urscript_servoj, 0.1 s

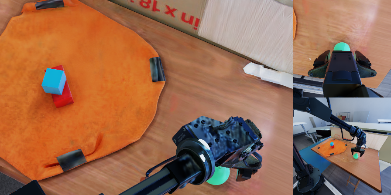R joints -28 12 16 0 60 -44, 283 -154 48, 1 0 -100, 26 -97 0, 55. Camera 99 -131 743, 31 16 -94, 45 -89 0
servoj([-0.4838, 0.2098, 0.2843, 0.0081, 1.0418, -0.7595])
rq_move(3)

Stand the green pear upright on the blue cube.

servoj([-0.4901, 0.2310, 0.2817, 0.0223, 1.0391, -0.7705])
rq_move(1)
